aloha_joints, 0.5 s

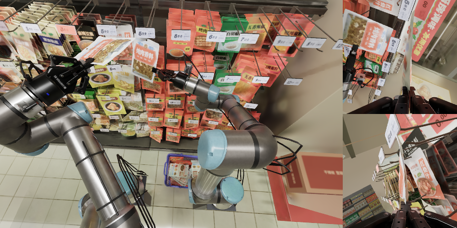R joints 93 -82 114 -220 -25 -144, 474 139 1368, 38 92 6, 82 -31 -49, 2. L joints 126 -123 109 -166 -163 -292, 253 295 1596, 80 -60 0, 22 30 93, 4. Camera -129 43 1941, 53 1 -85, 5 -100 2
[2.204, -2.152, 1.899, -2.890, -2.846, -5.094, 0.05, 1.621, -1.424, 1.985, -3.841, -0.442, -2.506, 0.02]

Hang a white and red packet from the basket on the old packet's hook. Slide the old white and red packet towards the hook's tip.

[2.204, -2.152, 1.899, -2.890, -2.846, -5.094, 0.00, 1.619, -1.392, 1.946, -3.836, -0.440, -2.502, 0.01]
